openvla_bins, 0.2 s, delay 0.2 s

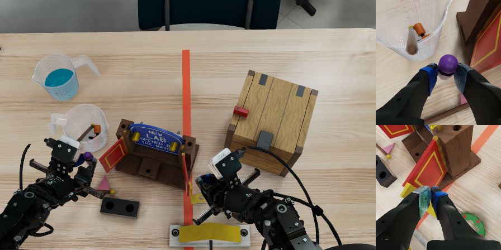R 24 111 795, -62 -22 76, 74 -49 46, 0. L -210 74 849, 32 -38 87, 91 38 -17, 19. Camera 865, 0 -43 -90

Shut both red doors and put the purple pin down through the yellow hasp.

128 128 128 128 128 128 0 129 126 131 128 128 128 0
